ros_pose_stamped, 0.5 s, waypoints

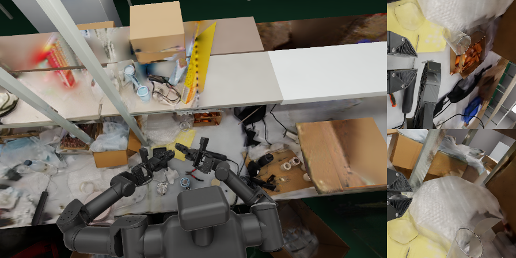R 469 86 151, 64 64 -42, 16 -65 -75, 10. L 427 129 152, 58 -70 -42, -48 -71 51, 20. Camera 51 12 1289, 42 -2 -91, -9 -100 -2
right_pose: {position: {x: 0.4692, y: 0.0863, z: 0.1510}, orientation: {x: -0.839, y: 0.074, z: -0.345, w: 0.414}}
right_gripper: {position: 0.0101}
left_pose: {position: {x: 0.4267, y: 0.1288, z: 0.1521}, orientation: {x: 0.834, y: -0.116, z: 0.399, w: 0.364}}
left_gripper: {position: 0.0203}

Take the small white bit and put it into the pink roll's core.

right_pose: {position: {x: 0.4694, y: 0.0864, z: 0.1512}, orientation: {x: -0.839, y: 0.074, z: -0.345, w: 0.414}}
right_gripper: {position: 0.0004}
left_pose: {position: {x: 0.4520, y: 0.1007, z: 0.1352}, orientation: {x: 0.834, y: -0.116, z: 0.399, w: 0.363}}
left_gripper: {position: 0.0193}
